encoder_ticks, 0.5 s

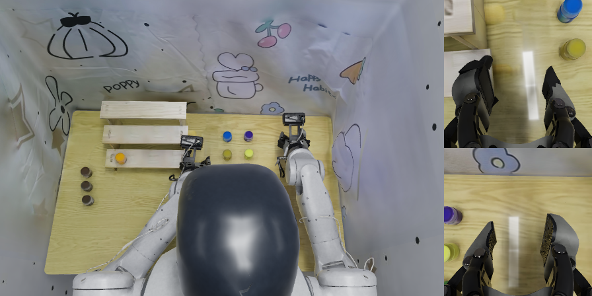R joints -76 -74 78 -102 -78 15 54, 524 -237 110, 76 -1 -64, 0 -100 1, 55. L joints 77 -79 -53 -106 85 33 -58, 445 82 95, 70 -7 -71, -9 -100 0, 54. Camera 28 10 1288, 36 -1 -93, -1 -100 0
1182,1206,2931,887,1164,2223,2657,55,2923,1148,1445,845,3015,2418,1386,54

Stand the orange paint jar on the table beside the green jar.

1182,1206,2931,887,1164,2223,2657,54,3046,1302,1264,699,2884,2340,1401,55
